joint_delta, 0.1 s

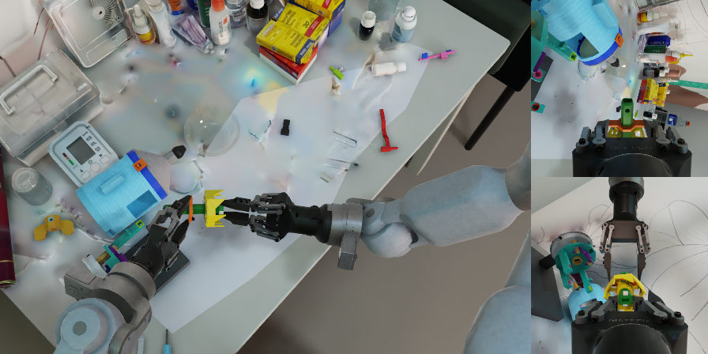R joints -9 27 -88 101 -8 17 50, 452 -120 189, 69 73 5, 36 -40 84, 22. L joints 24 -42 37 -110 -154 -3 -30, 483 -65 201, 43 -73 -53, 36 -40 84, 54. Camera 126 24 1280, 28 -21 -94, -59 -81 0

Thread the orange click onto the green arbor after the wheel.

R500500500500500500499478 L522489477497511501487460
